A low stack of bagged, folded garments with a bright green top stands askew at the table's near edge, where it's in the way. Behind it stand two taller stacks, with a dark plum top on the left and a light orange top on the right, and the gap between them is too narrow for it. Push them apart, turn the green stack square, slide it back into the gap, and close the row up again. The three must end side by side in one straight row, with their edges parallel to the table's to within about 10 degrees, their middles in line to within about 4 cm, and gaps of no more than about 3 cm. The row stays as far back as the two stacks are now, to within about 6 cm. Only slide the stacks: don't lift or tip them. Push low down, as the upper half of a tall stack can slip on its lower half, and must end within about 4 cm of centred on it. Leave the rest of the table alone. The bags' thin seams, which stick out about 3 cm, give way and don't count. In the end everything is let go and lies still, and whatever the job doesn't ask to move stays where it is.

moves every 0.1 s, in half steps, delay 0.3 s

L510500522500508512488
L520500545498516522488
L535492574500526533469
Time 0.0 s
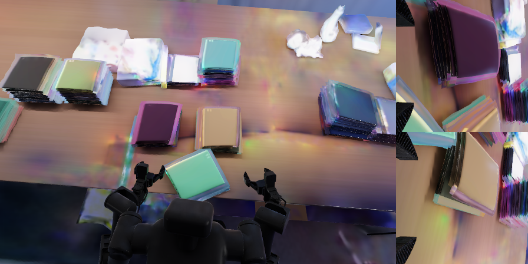C563 R580786335484556581598498520106e567777214 L438787344513558581598503482105e408777228

L542490587500532541474e425466679
L543490594500532545462e411430689
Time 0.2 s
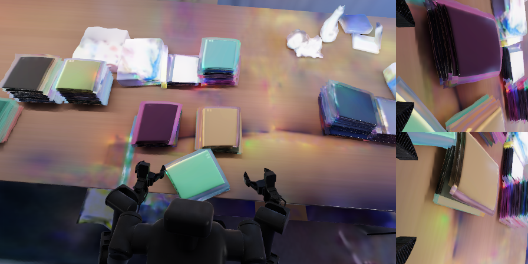C563 R580786335484556581598498520106e567777214 L440789347513560579597510476099e406778236

L535492596499532547473
L540494597498532544465
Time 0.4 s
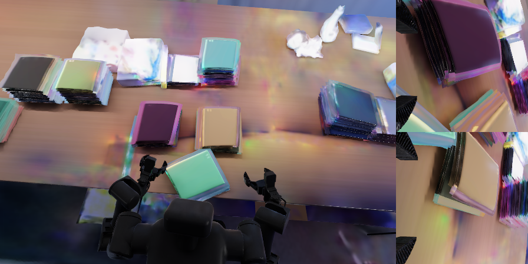C563 R580786335484556581598498520106e567777214 L445788357513563576589527463074e397774257

L543498594497532546475
L542502600497532548468
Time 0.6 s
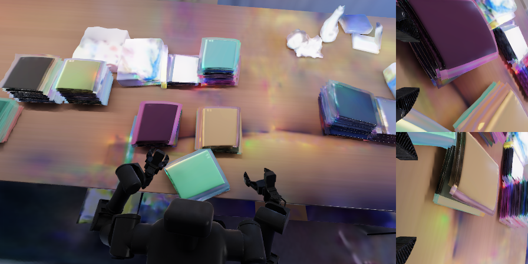C563 R580786335484556581598498520106e567777214 L448788365511565575582537456058e393767271

L544506602497530548478
L544512610497528550476
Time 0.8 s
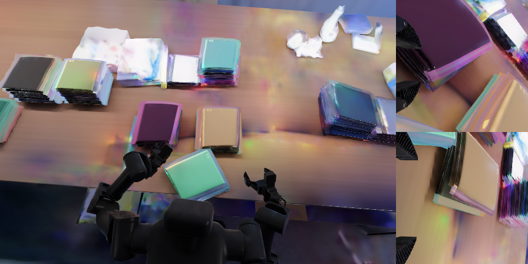C563 R580786335484556581598498520106e567777214 L453789374509568572569548446040e392758286

L552520614495528550485e588374615
L546526613497522548484
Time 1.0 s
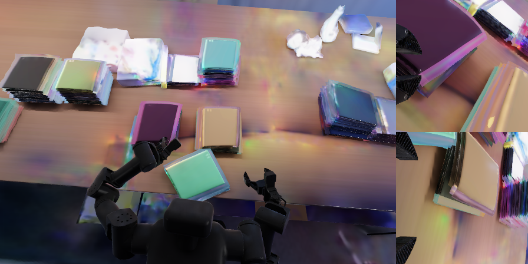C563 R580786335484556581598498520106e567777214 L458791386504572569550558436020e397744303

L536530611497516546491
L527530583496510534500
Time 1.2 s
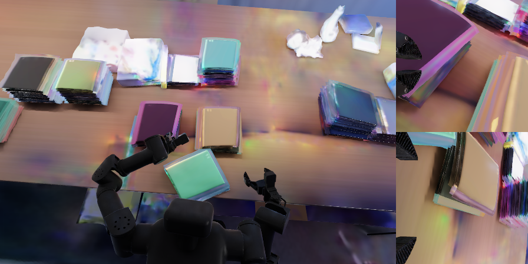C563 R580786335484556581598498520106e567777214 L464794394501574567537562431009e404736311

L514518564499506524500
L501506535502502513500
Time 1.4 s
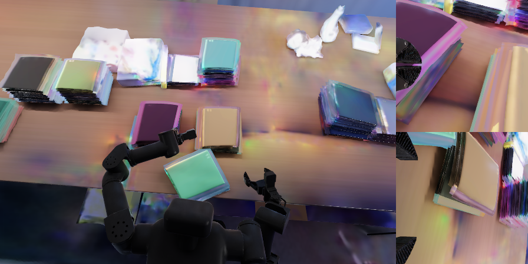C563 R580786335484556581598498520106e567777214 L469798405494575566523565427000e416727318

L500498512
L497496506
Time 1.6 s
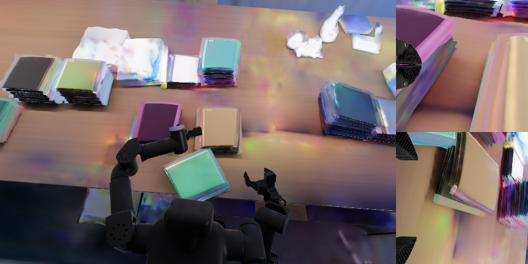C563 R580786335484556581598498520106e567777214 L471801411489575565515566426000e425724321

L499494504
L501494504
